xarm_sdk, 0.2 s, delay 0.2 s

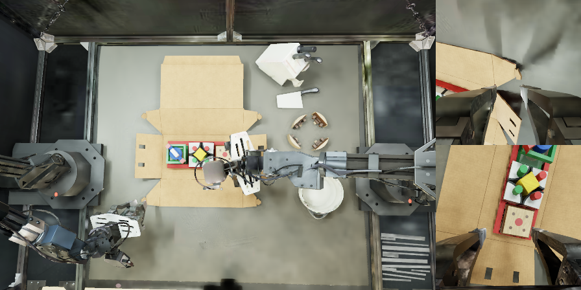R 38 -8 81, 6 38 -92, 96 24 16, 64. L -84 250 54, 37 -31 -87, -2 94 -35, 27. Camera 4 4 860, 10 3 -99, 2 -100 -3
right.set_servo_cartesian([38.1, -8.2, 81.2, 170.2, -20.5, 107.5])
right.set_gripper_position(831)
left.set_servo_cartesian([-84.3, 250.0, 53.5, -158.4, 19.8, -171.0])
left.set_gripper_position(356)

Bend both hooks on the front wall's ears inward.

right.set_servo_cartesian([7.8, -29.6, 75.0, 160.6, -12.9, 126.3])
right.set_gripper_position(359)
left.set_servo_cartesian([-84.1, 250.1, 53.6, -158.5, 19.8, -171.1])
left.set_gripper_position(365)
